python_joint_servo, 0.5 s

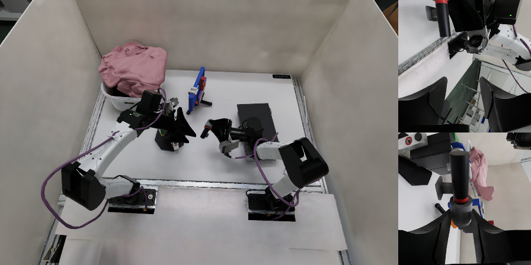R joints 27 89 27 56 -54 -79, 291 -27 174, 15 99 -7, 28 2 96, 32. L joints -25 69 61 -40 49 -48, 185 63 261, 9 -87 -49, 2 -49 87, 56. Camera -200 26 988, 49 0 -87, 4 -100 2
right.servo_j([0.466, 1.562, 0.480, 0.972, -0.947, -1.381])
right.gripper.move(0.032)
left.servo_j([-0.430, 1.210, 1.057, -0.693, 0.851, -0.846])
left.gripper.move(0.056)

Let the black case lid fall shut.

right.servo_j([0.460, 1.583, 0.473, 1.117, -0.993, -1.338])
right.gripper.move(0.015)
left.servo_j([-0.441, 1.657, 1.561, -1.217, 0.814, -0.481])
left.gripper.move(0.060)
